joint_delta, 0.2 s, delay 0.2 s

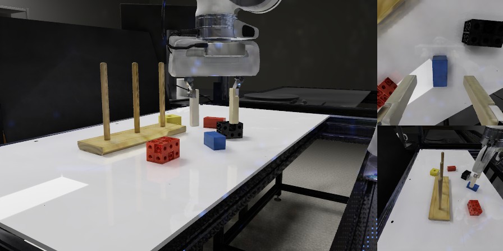R joints -6 -1 18 -161 0 160 95, 367 77 62, 0 -1 -100, -62 -78 0, 78. Camera 31 704 190, 53 -82 -20, -84 -54 0

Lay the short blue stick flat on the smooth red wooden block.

R495585481509397571576500
